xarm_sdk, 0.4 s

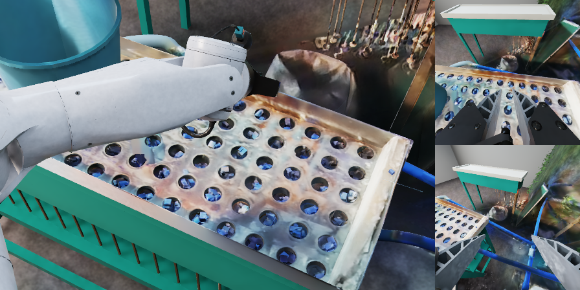R 554 -292 240, 78 22 -59, 29 -96 2, 82. L 633 208 190, 71 6 -70, 5 -100 -4, 19. Camera 3 2 865, 57 23 -79, 36 -93 -2
right.set_servo_cartesian([554.1, -291.7, 239.6, 177.7, -54.1, 18.5])
right.set_gripper_position(842)
left.set_servo_cartesian([632.7, 207.9, 190.2, -176.9, -45.2, 0.8])
left.set_gripper_position(199)

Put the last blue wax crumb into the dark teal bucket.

left.set_servo_cartesian([634.1, 149.4, 162.4, -176.2, -44.2, -5.5])
left.set_gripper_position(215)
